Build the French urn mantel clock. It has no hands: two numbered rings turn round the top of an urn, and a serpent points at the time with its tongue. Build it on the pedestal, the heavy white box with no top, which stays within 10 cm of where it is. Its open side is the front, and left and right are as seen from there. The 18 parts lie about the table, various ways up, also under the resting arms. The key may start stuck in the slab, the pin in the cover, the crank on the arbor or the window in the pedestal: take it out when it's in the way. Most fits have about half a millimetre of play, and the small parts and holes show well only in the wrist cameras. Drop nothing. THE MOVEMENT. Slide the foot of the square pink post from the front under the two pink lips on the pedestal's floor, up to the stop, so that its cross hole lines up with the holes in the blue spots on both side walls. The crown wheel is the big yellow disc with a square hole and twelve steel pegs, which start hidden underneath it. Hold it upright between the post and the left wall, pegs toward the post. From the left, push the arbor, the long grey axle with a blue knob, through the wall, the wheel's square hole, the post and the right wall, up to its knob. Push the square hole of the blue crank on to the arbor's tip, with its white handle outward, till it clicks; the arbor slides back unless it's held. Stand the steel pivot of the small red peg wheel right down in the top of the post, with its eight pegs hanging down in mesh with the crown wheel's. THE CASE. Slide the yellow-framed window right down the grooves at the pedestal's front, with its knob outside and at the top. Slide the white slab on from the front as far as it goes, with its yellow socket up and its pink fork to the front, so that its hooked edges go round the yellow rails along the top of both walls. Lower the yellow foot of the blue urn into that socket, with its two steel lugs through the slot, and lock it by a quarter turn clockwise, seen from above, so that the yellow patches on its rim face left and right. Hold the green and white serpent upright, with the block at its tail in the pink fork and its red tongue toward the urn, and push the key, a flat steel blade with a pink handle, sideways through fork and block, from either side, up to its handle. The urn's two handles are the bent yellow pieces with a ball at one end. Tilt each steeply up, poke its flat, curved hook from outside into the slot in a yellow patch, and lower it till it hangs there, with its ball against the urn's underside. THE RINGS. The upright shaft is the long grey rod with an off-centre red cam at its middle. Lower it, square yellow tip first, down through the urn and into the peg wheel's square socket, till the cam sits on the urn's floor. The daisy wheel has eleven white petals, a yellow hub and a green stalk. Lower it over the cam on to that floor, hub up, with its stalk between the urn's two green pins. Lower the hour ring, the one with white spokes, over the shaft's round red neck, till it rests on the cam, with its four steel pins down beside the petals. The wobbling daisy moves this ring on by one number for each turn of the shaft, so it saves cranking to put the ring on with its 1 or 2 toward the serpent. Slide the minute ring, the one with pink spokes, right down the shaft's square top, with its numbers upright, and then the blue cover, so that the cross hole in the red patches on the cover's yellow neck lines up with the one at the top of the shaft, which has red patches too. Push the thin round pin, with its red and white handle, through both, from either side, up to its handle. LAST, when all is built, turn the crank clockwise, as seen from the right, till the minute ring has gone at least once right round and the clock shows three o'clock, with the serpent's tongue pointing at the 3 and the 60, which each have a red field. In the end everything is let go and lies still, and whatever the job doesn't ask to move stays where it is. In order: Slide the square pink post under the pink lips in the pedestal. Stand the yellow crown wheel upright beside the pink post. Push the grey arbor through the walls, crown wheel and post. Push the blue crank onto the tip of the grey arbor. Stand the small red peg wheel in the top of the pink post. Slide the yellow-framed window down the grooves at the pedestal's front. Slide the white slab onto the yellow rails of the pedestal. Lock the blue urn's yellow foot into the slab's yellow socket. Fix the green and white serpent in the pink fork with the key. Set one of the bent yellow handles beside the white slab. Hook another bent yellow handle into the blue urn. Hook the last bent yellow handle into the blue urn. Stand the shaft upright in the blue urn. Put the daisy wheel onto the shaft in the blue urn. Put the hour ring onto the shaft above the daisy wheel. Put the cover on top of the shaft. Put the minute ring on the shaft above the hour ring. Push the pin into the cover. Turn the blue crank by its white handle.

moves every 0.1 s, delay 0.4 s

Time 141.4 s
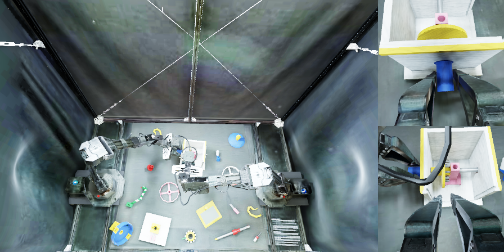C563 R507780341509569572599497490010 L499798358571570494492500400021

R537497509496498498500
R540497509495498497500
R529500506497498498500
R528507507495498498500
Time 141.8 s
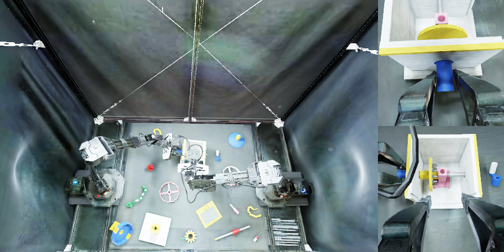C563 R515777342508571570600496493040 L499798358571570494492500400021

R532515507493497497500
R537518509492497497500
R527514507494498498500
R524521505492498499500
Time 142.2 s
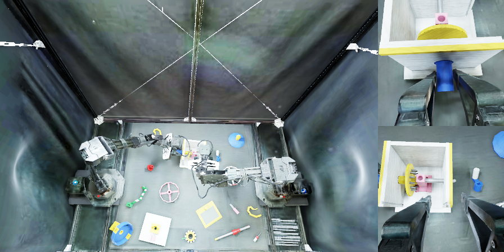C563 R527776345507574567600494496040 L499798358571570494492500400021

R525529504490496499500
R527533505489496500500
R521526504491497500500
R518524502492498501500
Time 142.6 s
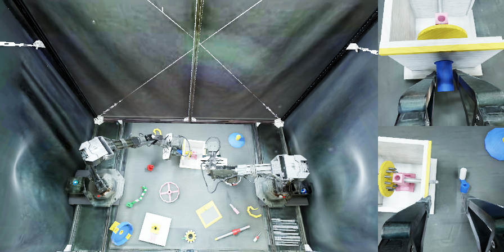C563 R537779347506579561600492501040 L499798358571570494492500400021

R515524500492498501500
R514523500493499501500
R513520500494500500500
R511517500495500500500
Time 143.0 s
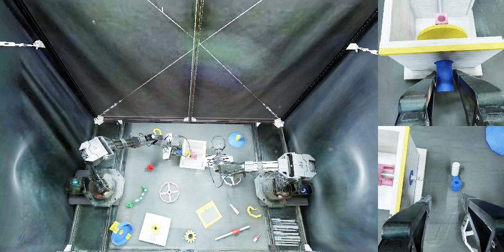C563 R544787348503585553600493506040 L499798358571570494492500400021

R509515500496499500500
R508514500496499499500
R507514500496500499500
R507514499496500499500
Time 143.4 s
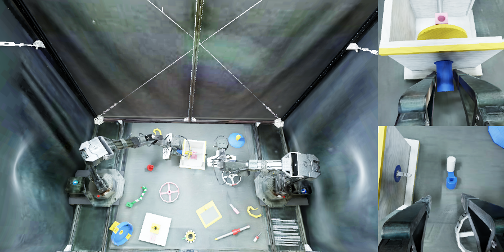C563 R549792348499588547600497509040 L499798358571570494492500400021

R508514499496500499500
R506512500497500499500
R504509500
R502508500
